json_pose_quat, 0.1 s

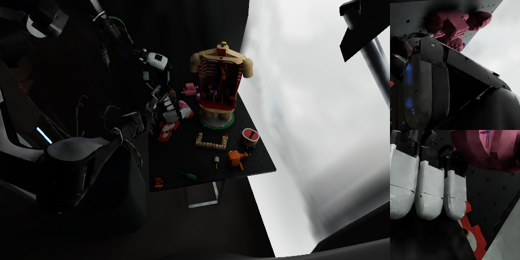R 435 -14 110, 85 -25 -46, 2 -86 51, 41, tips 50 112 75, 54 47 80, 28 80 14, 41 79 -2, 54 79 -14. L 351 228 56, -9 -68 -72, 99 -13 0, 37, tips 39 -105 75, 39 -42 77, 23 -73 15, 37 -72 0, 52 -72 -12. Camera 352 -564 630, 14 64 -76, 97 -23 -2
{"right": {"position": [0.435, -0.014, 0.110], "rotation": [0.223, 0.844, 0.138, 0.469], "gripper": 0.041, "thumb": [0.050, 0.112, 0.075], "index": [0.054, 0.047, 0.080], "middle": [0.028, 0.080, 0.014], "ring": [0.041, 0.079, -0.002], "little": [0.054, 0.079, -0.014]}, "left": {"position": [0.351, 0.228, 0.056], "rotation": [0.244, 0.697, 0.614, -0.280], "gripper": 0.037, "thumb": [0.039, -0.105, 0.075], "index": [0.039, -0.042, 0.077], "middle": [0.023, -0.073, 0.015], "ring": [0.037, -0.072, 0.000], "little": [0.052, -0.072, -0.012]}}

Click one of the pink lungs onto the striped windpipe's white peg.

{"right": {"position": [0.442, -0.038, 0.122], "rotation": [0.267, 0.804, 0.101, 0.521], "gripper": 0.025}, "left": {"position": [0.351, 0.227, 0.056], "gripper": 0.034, "thumb": [0.039, -0.106, 0.075]}}
